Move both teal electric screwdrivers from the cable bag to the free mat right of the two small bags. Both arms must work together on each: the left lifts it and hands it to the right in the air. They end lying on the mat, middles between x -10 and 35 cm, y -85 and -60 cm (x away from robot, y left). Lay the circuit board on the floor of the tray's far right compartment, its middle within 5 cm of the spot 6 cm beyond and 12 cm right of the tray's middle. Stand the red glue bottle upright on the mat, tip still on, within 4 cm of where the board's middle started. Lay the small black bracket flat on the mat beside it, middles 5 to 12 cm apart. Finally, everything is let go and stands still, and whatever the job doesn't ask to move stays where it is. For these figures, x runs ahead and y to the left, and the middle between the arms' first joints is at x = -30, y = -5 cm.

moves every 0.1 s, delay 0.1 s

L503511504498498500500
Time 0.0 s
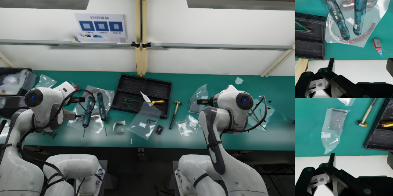C560 R595706363500589546400499503088e575660215 L403705369502588547400501504088e410660220

L506522508497496500500
L510534513495494500500
L513540518494493500500
L514544521493493500500
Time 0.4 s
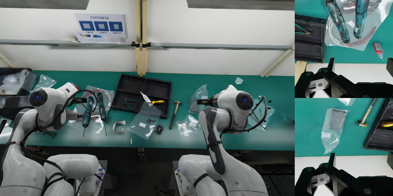C560 R595706363500589546400499503088e575660215 L405711370501590544400501501088e410658222

L514544523493492499500
L514544523493492499500
L515544523493492499500
L515544522493492499500
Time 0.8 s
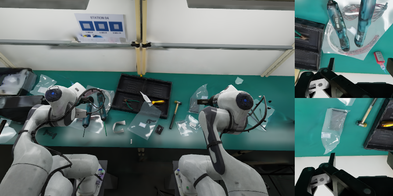C560 R595706363500589546400499503088e575660215 L408724375498592538400501494088e412649232

L514544522493492499500
L514543522493492499500
L513543523493491499500
L513542524493491499500
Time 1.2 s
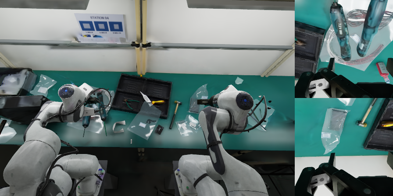C560 R595706363500589546400499503088e575660215 L413739380496595530401500487088e413640249

L512540525494491498500
L509529521495494498500
L508526520496494498500
L508522518496495499500
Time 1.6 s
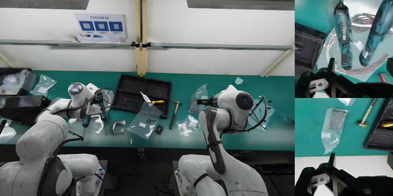C560 R595706363500589546400499503088e575660215 L415750384495597525402500481088e415635262

L508519516497495499500
L507517515498495499500
L505511513499496499500
L503510512499497500500
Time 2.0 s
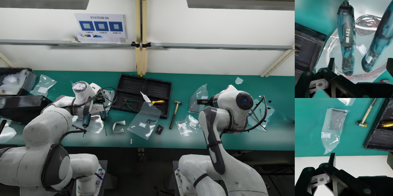C560 R595706363500589546400499503088e575660215 L417756387495598521403500477088e416633272

L503508511499497500500
L503508511
L503508511
L503509511500497500500
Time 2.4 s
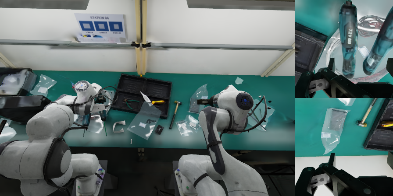C560 R595706363500589546400499503088e575660215 L418758388495598519403500475088e416633276

L502509510
L501507510
L500504509
L500501508
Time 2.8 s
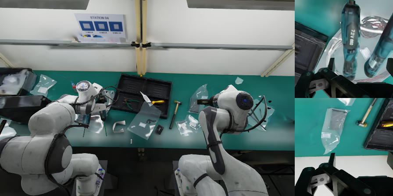C560 R595706363500589546400499503088e575660215 L419761389496598518403501474088e416633280

L499500507
L499499507
L499499507
L499500506
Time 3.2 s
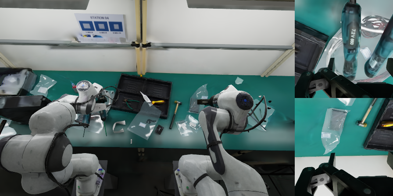C560 R595706363500589546400499503088e575660215 L419761390495598519404501473088e416633281

L500500504
L500501502
hold
hold
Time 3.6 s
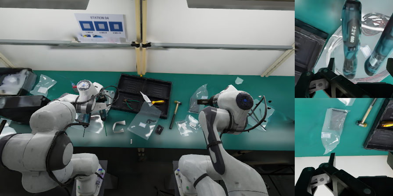C560 R595706363500589546400499503088e575660215 L419761391495598519404500473088e416633282

hold
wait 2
L500508501499500500492
L499517503499500500492
L499526505499500500492
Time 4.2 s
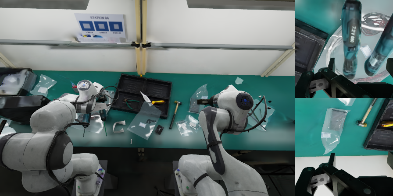C560 R595706363500589546400499503088e575660215 L418762391495598519404500473080e416633284

L500533506
L500536506
L501537507
L501535507
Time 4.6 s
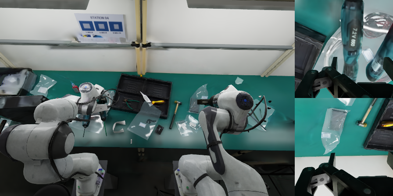C560 R595706363500589546400499503088e575660215 L418771392494598519404500473079e415634292

L501534508
L500533509
L500532509
L500524507
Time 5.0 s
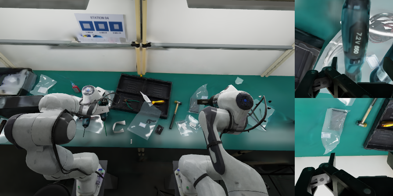C560 R595706363500589546400499503088e575660215 L418781394494598519404500473079e413636303

L499522506
L497519505
L496517505
L497514504
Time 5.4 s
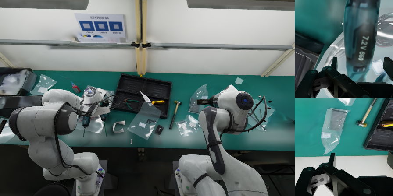C560 R595706363500589546400499503088e575660215 L418787395495598518404500473079e412639311

L498512504
L499511503
L500510503
L500510503
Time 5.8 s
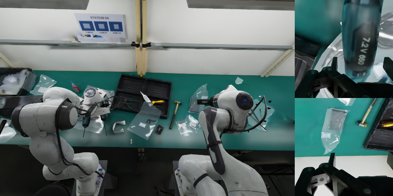C560 R595706363500589546400499503088e575660215 L418791396495598518404500473079e411640315

L500510503
L500508502
L500505502
L500503501
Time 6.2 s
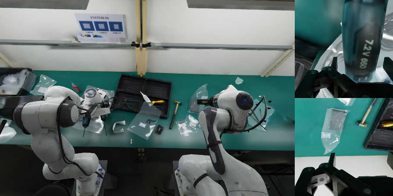C560 R595706363500589546400499503088e575660215 L418793397495598518404500473079e411642317

hold
hold
hold
hold
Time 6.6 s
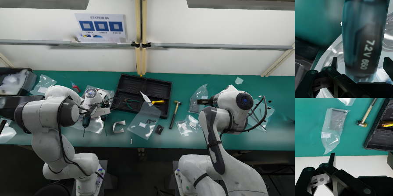C560 R595706363500589546400499503088e575660215 L418793397495598518404500473079e411642318

hold
hold
hold
hold
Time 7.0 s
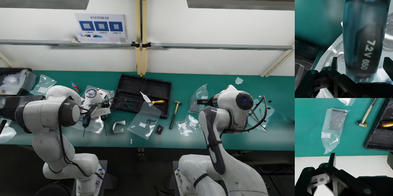C560 R595706363500589546400499503088e575660215 L418794397495598518404500473079e412642318

hold
R500500500500500500494 L500499500500500500460
R500500500500500500494 L500499500500500500460
R500500500500500500494 L500499500500500500460
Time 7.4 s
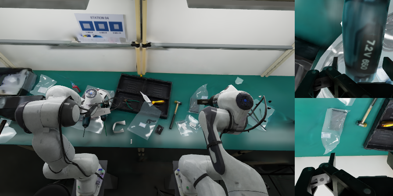C560 R595706363500589546400499503082e575660215 L418794397495598518404500473060e412642318

L500499500500500500460
L500500500500499500460
L500500500500500500460
R494502503500494499500 L500488500500500500460
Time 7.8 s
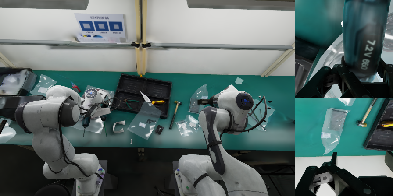C560 R595706363500589546400499503082e575660215 L418793397495598518404500473051e411642318

R488504507499487499500 L500476500
R482507511499480499500 L500461499
R477508514499476499500 L500447499
R475508517499474499500 L500437498
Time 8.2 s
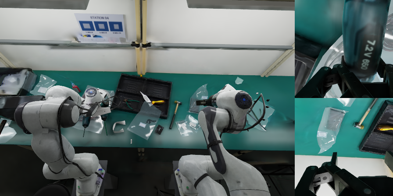C560 R592707364497590544400501491082e578659216 L419791397496598517404501472051e412641316

R475507518499473499500 L501432496
R476505518499472499500 L509435491502506501490
R477504519499473499500 L516440487502510501490
R477503519499473499500 L526449483502516500490
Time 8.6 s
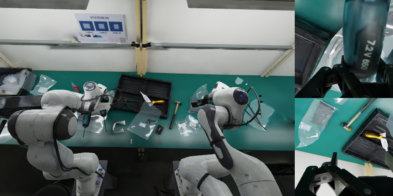C560 R585711367487590541406502465082e588656220 L421777399496598518404500473051e414636304

R477503520499473499500 L534456481502520500490
R477503520499473499500 L540463480502522499490
R476503520499473499500 L542468480503523499490
R476503520499473499500 L543470480503523499490
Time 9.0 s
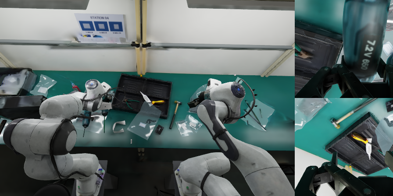C560 R577714371478591534421504439082e597651229 L433767396500598520400501494051e417634293

R476503519498473499500 L543471481503522499490
R475503519498473499500 L543470481502521499490
R475503519498473499500 L542469482502521499490
R475503518497473500500 L543469482502521498490
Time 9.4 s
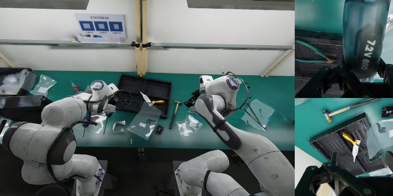C560 R571716375473592528438506422082e602647238 L444763393503598521401501512051e418633288

R475503517497473500500 L543469483503521498490
R475503516497473500500 L544470484503521498490
R475503517497473499500 L545471485503521498490
R475503516497473499500 L546472485502521498490
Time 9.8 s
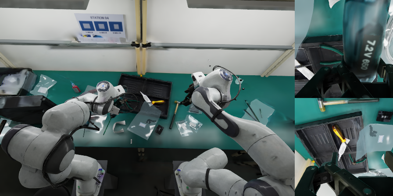C560 R563719379468593518464505407082e605642250 L459758389509597521406501534051e418633284

R475503517497473499500 L547473485502522498490
R475503517497473499500 L547474485502523497490
R476503517497473499500 L548475484502524497490
R476504517497473499500 L548477484502524497490
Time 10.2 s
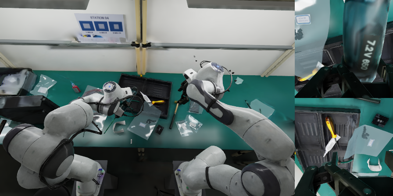C560 R556722382467594507490505401082e604639262 L472755386514597520415501553051e419633283

R476504517497473499500 L548479484502525497490
R477505516497473499500 L549481484502525497490
R477506516497473499500 L550484484501526497490
R478508514497473499500 L551487485501525497490
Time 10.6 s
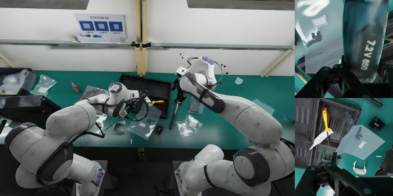C560 R550724385469595498514503401082e600636272 L484752382518596519428500569051e419633282

R479509512497473499500 L553490487500524497490
R477517510497481499500 L554492490500523497490
R474523509498489500500 L556493493500523497490
R475530505498495500500 L557493497500519497490
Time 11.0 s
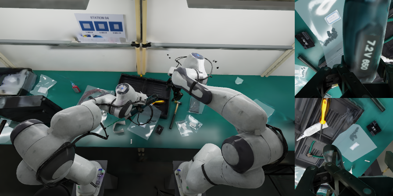C560 R543730387473595489538500408082e592634283 L499751377523596516448499585051e422633286

R477533503 L556492501500515497490
R483525501 L544492502499510497490
R486524499 L538492506499507498490
R487520497501500503500 L532492508499505499490
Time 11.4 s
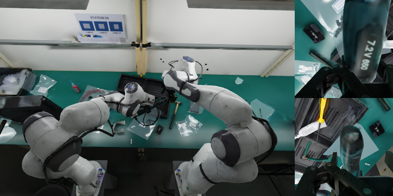C560 R538738387475596487540498408082e586634287 L510752377526596513456499590051e425634291

R487518497501500504500 L530491509500504499490
R487517496501500503500 L528490508500503499490
R489511497501499503500 L522491505
R490510498 L519491504
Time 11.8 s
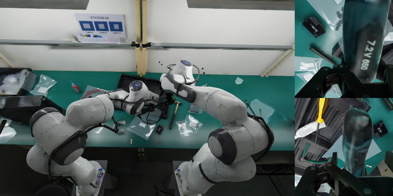C560 R536744386474596487539499408082e584634289 L517752380527596513459499591051e428636296

R490508499500499503500 L517490503
R491508499 L517490504
R491509499 L517489504
R491510499 L518490504
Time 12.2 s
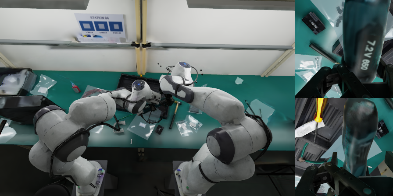C560 R535746386474596487540498408082e583634289 L519752381527596512459499591051e430637298

R490510499 L518490504
R491507499 L515490503
R493504500 L512490502
R494502500 L509490501
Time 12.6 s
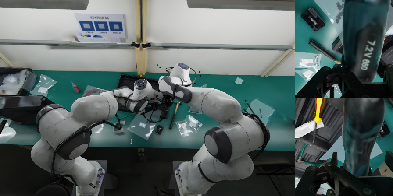C560 R534749385474596487540498408082e581634290 L522752382527596512459500591051e431637300

R494500500 L508490500
R494500500501500503500 L506491500
R494500500 L504493500
R495500500 L501497500
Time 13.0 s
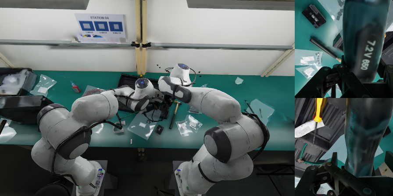C560 R533749385473595487540499408082e581634291 L525750382528595512460500592051e431637300

R497500499
R498500499 L498500500
L498500500
L498500500
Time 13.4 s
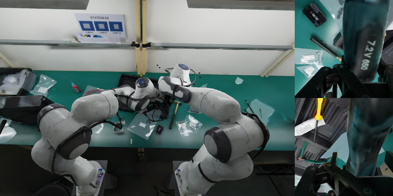C560 R532749385472595487540500408082e581634291 L525750382528595512460500592051e431637300

L498500500
L498500500
R500499500500500500460 L498500500
R500499500500500500460 L498500500
R500499500500500500460
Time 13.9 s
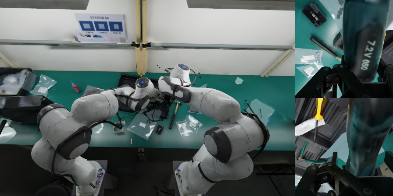C560 R532749385472595487540500408064e581634291 L525750382527595512460500592051e431637300

R500499500500500500460
R500499499500500500460
R500499499500500500460
R500499499500500500460
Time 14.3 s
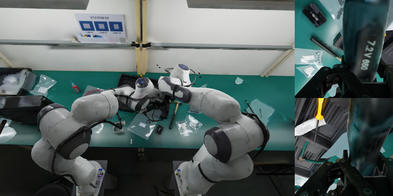C560 R532749386472595488540500408048e581634291 L525750382527595512460500592051e431637300

hold
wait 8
L499500500500500500537
L499500500500500500537
L499500500500500500537
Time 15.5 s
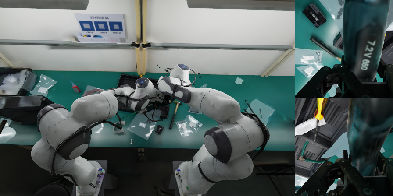C560 R532749385472595488540500408048e581634291 L524749382527595512460500592056e431637300

L500502499500500500528
R511495508 L494495495499500500515
R522494513 L488487492
R536495516 L481475489
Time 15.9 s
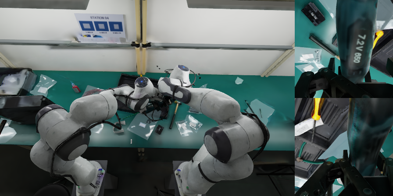C560 R533750384472595487540499408048e581634291 L524747383528595513459499591088e430637298

R547495518501501500490 L475466486
R553495516500507500490 L467466485498499501500
R554495513500513499490 L460471486498497501500
R553495509499517499490 L454486489498494501500
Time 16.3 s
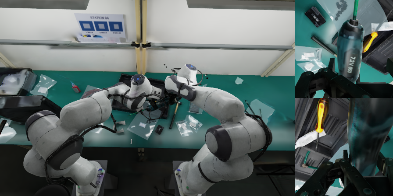C560 R546751389470595490534500406048e583634290 L516737381527595514457498590088e425634290

R551494505499520499490 L451499492497491500500
R549495502500521499490 L450508494497489500500
R549496500500522500490 L451512496496488500500
R548496499501522500490 L452512497497487499500
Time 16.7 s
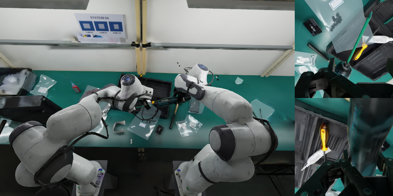C560 R559750391470595494517499402048e587634288 L503736380524596516450498587088e420633281

R549497499501523500490 L454511497497486499500
R549497500501523500490 L455510498498486498500
R549497500501523500490 L456509498498486498500
R550497501500523500490 L456509498498485498500
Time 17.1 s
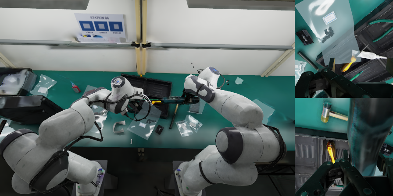C560 R575750391470595502492499400048e591634284 L486740379520596517438499579088e416633275

R550497501500522500490 L456509498498485498500
R551497501500522500490 L456508499499485498500
R551497502501522499490 L456508499499486498500
R551497502501523499490 L456508500499486498500
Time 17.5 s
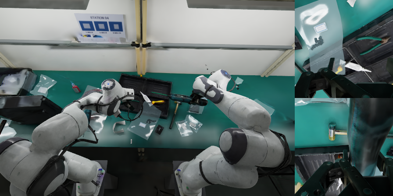C560 R588751391470595507473498404048e593634281 L474743379518597518429500571088e414633271

R551496501501523499490 L456508500499486498500
R551496501501523499490 L455508500499485499500
R552496501500523499490 L455508500499485499500
R552497501500522499490 L455507501500486499500
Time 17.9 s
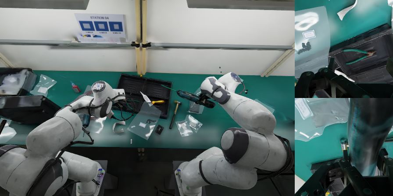C560 R602751392473595514452499412048e594635280 L460747379515597518420501560088e412634266

R553497502500522499490 L455507501500486500500
R555497503500523499490 L454507502500486500500
R556497505500523498490 L454507502500486501500
R557498506500523498490 L454507502500486501500
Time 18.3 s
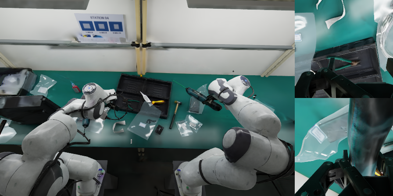C560 R617751390476595520432498426048e595635279 L444750378512597519412502547088e412635263

R558498508499524498490 L454508502500486501500
R559499509499524498490 L454508502500487500500
R560499510499524498490 L453508503500487500500
R561499510498524497490 L453507503500487500500
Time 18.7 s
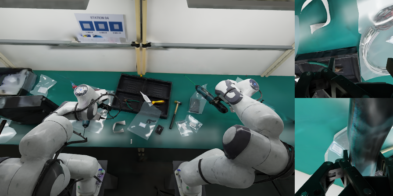C560 R629751390479595525419498441048e595635280 L431753378509598520407502536088e413635262

R562499510498524497490 L453507503500486501500
R563499510498524497490 L454508503500486501500
R564499510498523496490 L454508503500486501500
R565500509498523496490 L454509504500486501500
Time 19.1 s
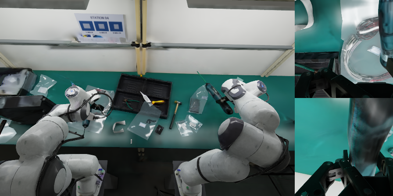C560 R643751391484595528408497461048e593635287 L417755378506598520403501523088e414635262

R565501509498524496490 L453510505499487501500
R564506509498525496490 L453512505499487501500
R563510508498526496490 L453514507498487501500
R560518508497522496490 L458515507498487500500
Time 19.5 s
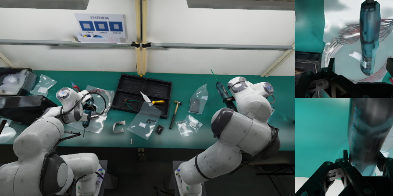C560 R657753391491595531402496483048e589636297 L403756377502598521400500510088e415635263

R556524509497519495490 L462515508498489500500
R550532509497512495490 L475512509498492500500
R545538510498506495490 L486509510498496501500
R539542509498502496490 L493506510
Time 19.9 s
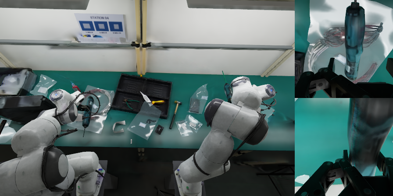C560 R668760392497595531400496501048e588641310 L393759376500598520400500500088e415634266

R535545508499500496490 L496504511
R531546508499500496490 L497504510
R529547508500499496490 L497504510
R527546507500499496490 L498505509
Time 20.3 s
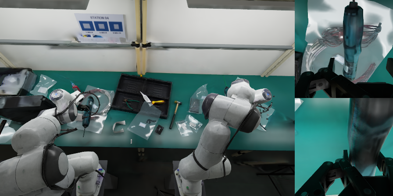C560 R674775392498596530400496503048e591649323 L392759377499598520400499499088e415634268

R526542507500499496490 L498505507
R524534506500499496490 L499503504
R522528506500499497490
R519523506501499497490
